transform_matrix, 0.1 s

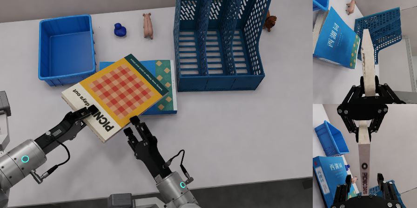R 431 68 168, 90 43 9, 7 -35 94, 53. L 468 155 199, 63 -71 -31, 7 -35 93, 17. Camera 207 40 750, 43 -6 -90, -13 -99 0
right matrix: -0.435 0.066 0.898 0.431 0.834 -0.345 0.430 0.068 0.338 0.936 0.095 0.168; gripper: 0.053
left matrix: 0.776 0.067 0.627 0.468 0.606 -0.352 -0.713 0.155 0.172 0.934 -0.314 0.199; gripper: 0.017

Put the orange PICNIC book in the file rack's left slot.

right matrix: -0.433 0.065 0.899 0.458 0.835 -0.346 0.427 0.079 0.339 0.936 0.095 0.171
left matrix: 0.777 0.066 0.627 0.468 0.606 -0.350 -0.714 0.155 0.172 0.934 -0.312 0.199; gripper: 0.000
